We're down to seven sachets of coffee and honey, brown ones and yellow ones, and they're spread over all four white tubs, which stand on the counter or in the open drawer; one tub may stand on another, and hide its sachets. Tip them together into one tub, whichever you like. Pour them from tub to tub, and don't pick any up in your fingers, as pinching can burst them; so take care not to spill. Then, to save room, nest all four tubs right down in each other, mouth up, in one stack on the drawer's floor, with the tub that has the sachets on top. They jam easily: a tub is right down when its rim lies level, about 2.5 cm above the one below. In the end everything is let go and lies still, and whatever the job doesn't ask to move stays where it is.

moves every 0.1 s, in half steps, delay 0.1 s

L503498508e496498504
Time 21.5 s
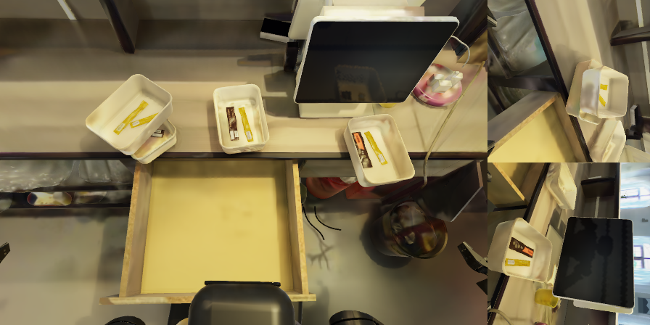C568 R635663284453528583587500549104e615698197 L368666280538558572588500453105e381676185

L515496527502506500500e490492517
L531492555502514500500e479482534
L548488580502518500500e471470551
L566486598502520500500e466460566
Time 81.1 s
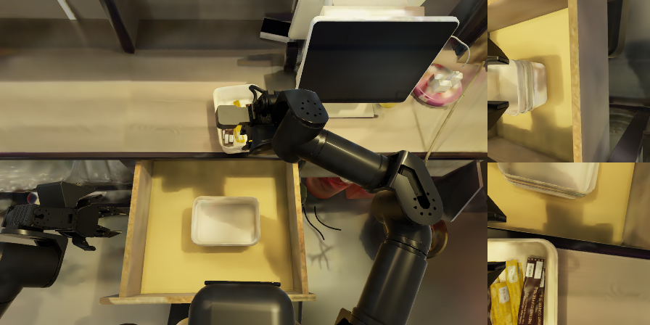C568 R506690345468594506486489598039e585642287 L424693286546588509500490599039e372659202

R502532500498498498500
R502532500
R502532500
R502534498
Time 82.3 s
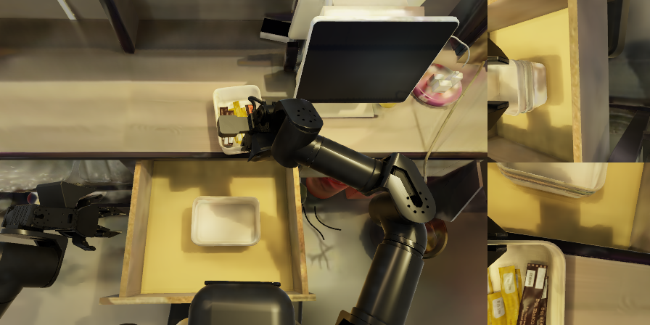C568 R507699345468595505485490598004e585646288 L424693286546588509500490599039e372659202

R502490498
R502480496
R500452482
R499426468
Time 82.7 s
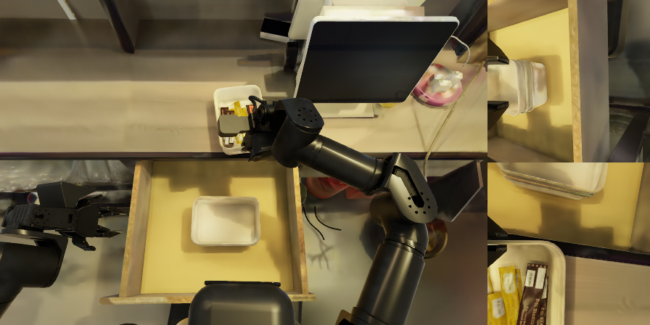C568 R508697343469595504485491599004e586644287 L424693286546588509500490599039e372659202

R496410460
R496408458
R496410458
R498412460
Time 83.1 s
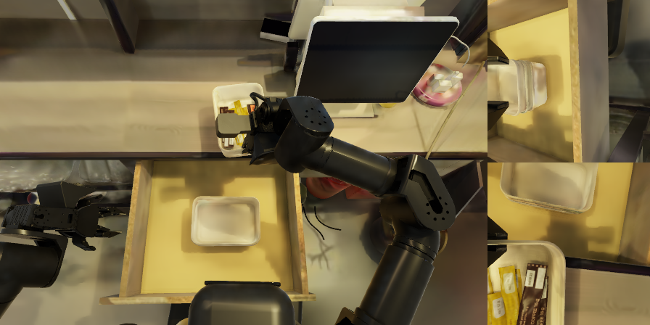C568 R507680334468595504485491599004e588637285 L424693286546588509500490599039e372659202

R497434472
R498456484
R499480492
R498490498
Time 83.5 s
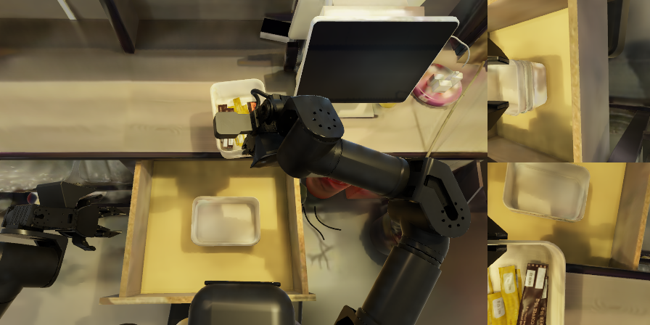C568 R507672330468595504485490598004e589632284 L424693286546588509500490599039e372659202

R498494500
R498494500
R498496500
R498496500
R498496500
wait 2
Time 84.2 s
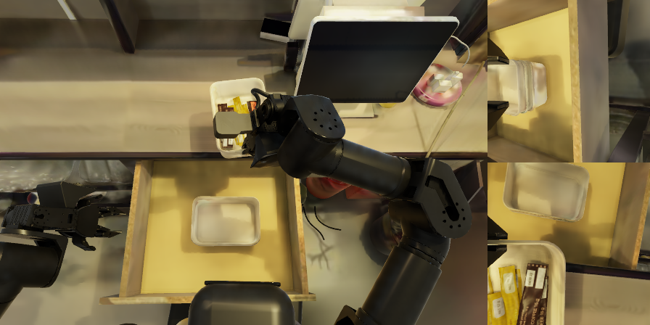C568 R507671330468595505485490598004e589631284 L424693286546588509500490599039e372659202

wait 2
Re500500500
R498504498500496500497e500500500
R494508499502488500497e502500500
R494514499504482498497e504500498
R496518498506478497497e506502497
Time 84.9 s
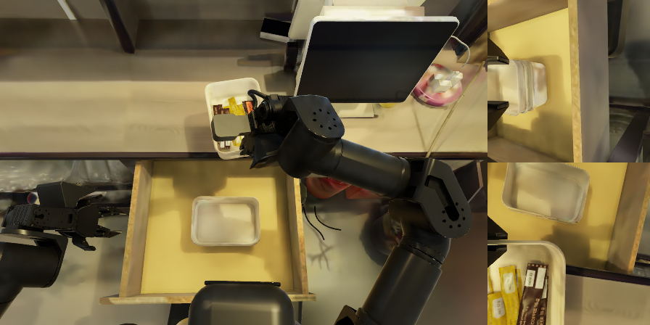C568 R506672330468594504479489597004e589631283 L424693286546588509500490599039e372659202

R493522495506474497497e508502497
R493526489506470495497e508502497
R494530484506466495497e508502497
R498534480504462496497e512502495
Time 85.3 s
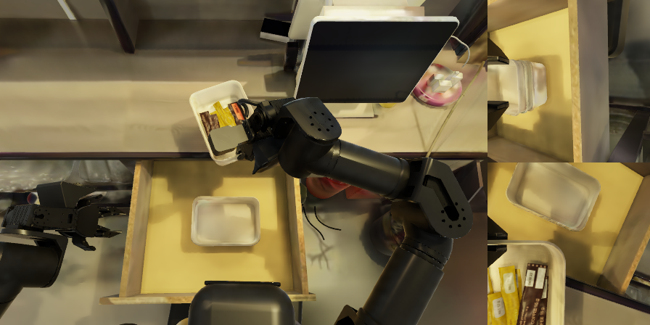C568 R503675328468595502459485590004e590632283 L424693286546588509500490599039e372659202

R501538474504460496497e512504495
R505540469504458496497e512504495
R510542463502456496497e512504495
R514544460499456494497e512504495
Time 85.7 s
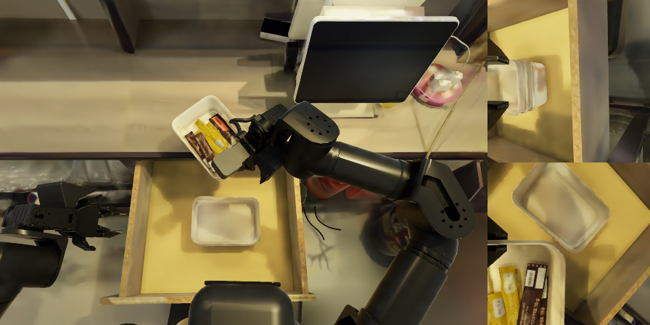C568 R503682322471596495433483572004e592632282 L424693286546588509500490599039e372659202

R520544458499456494497e510504495
R524542454497454494497e512502495
R531542451495456494497e512502495
R533540451496458496497e514504495
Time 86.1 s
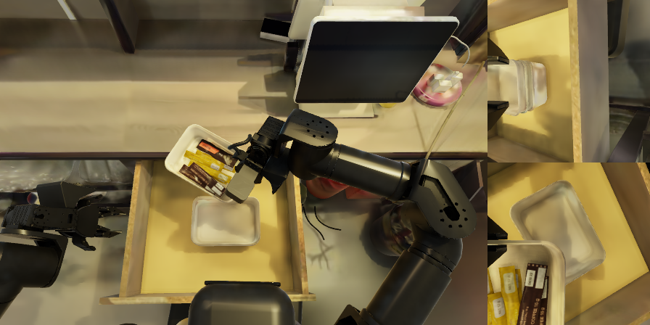C568 R506690313477596486412486545004e594633281 L424693286546588509500490599039e372659202

R538538452496460496497e513504493
R538534452494462497497e512504495
R538530456494466497497e510502495
R537526462494470499497e510502495
